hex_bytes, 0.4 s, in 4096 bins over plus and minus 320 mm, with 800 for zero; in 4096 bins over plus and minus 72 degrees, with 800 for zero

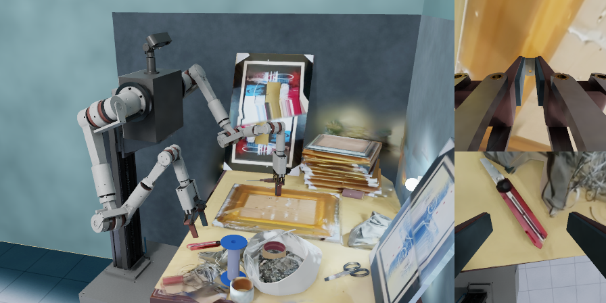R -96 797 1326, 28 96 -10, -35 0 -94, 78. L 236 837 1741, 0 100 0, 21 0 -98, 11. Camera 866, 0 34 94, 100 0 0

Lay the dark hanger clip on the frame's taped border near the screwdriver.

80080080080080080000A800800800800800800F2D
